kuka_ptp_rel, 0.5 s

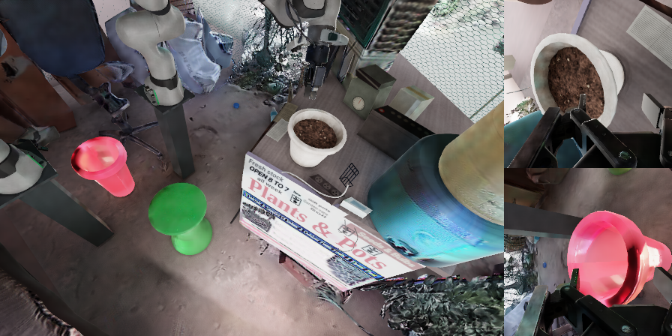R joints 142 73 35 -127 -90 95 90, -253 -247 534, 38 69 -62, -2 -66 -75, 88. L joints -12 18 46 -106 -53 113 15, 616 529 1005, 36 -45 -81, -54 61 -58, 69. Camera 868 -156 1540, -30 47 -83, 75 66 10

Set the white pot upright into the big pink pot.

R: GRIP(87.8)
L: PTP_REL {A1 1.69, A2 1.88, A3 -0.13, A4 2.45, A5 -0.74, A6 -1.73, A7 0.41}
L: GRIP(69.1)
